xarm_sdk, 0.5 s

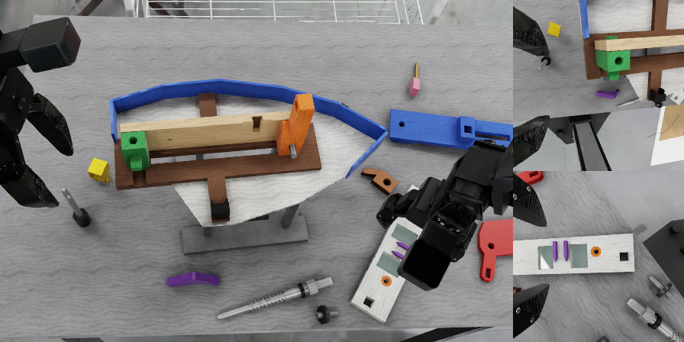R 382 -324 54, 1 -1 -100, 57 82 0, 77. L 436 179 201, -30 -35 -89, -95 7 29, 80. Camera 153 3 867, 40 -10 -91, -6 -99 8
right.set_servo_cartesian([382.3, -323.7, 54.0, -179.7, 1.0, 145.4])
right.set_gripper_position(648)
left.set_servo_cartesian([436.2, 179.3, 200.7, 161.7, -21.0, -87.2])
left.set_gripper_position(674)

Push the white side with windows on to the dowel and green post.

right.set_servo_cartesian([376.8, -320.5, 12.3, -180.0, 0.0, 145.7])
right.set_gripper_position(656)
left.set_servo_cartesian([436.0, 179.1, 200.7, 161.7, -21.0, -87.2])
left.set_gripper_position(675)
